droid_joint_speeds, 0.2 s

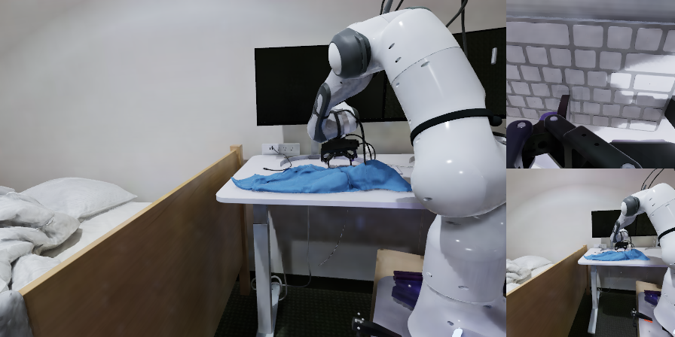R joints -30 30 -32 -106 0 152 22, 641 335 10, 41 -5 -91, -21 97 -15, 88. Camera -525 116 300, 84 48 -24, 49 -87 -5

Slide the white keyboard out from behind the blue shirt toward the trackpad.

[-0.10, -0.03, 0.02, -0.02, 0.05, -0.01, -0.07, 0.00]
